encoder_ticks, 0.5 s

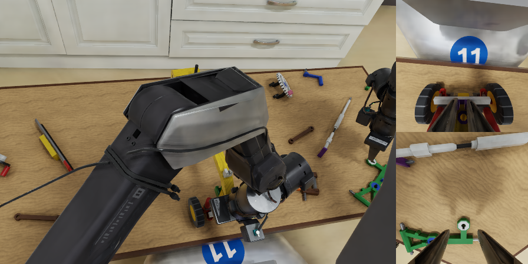R joints -13 122 -63 21 -8 -48, 284 -436 339, -21 -17 -96, 59 -80 1, 44. L joints -66 133 -70 12 33 112, 182 -7 359, 26 1 -96, -9 100 -1, 16. Camera -39 181 992, 54 -20 -81, -19 -97 12
1897,3437,1329,2282,1953,1498,44,1296,3565,1250,2181,2427,3318,16

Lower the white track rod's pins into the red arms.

1897,3437,1329,2282,1953,1498,45,1303,3577,1254,2171,2420,3330,0
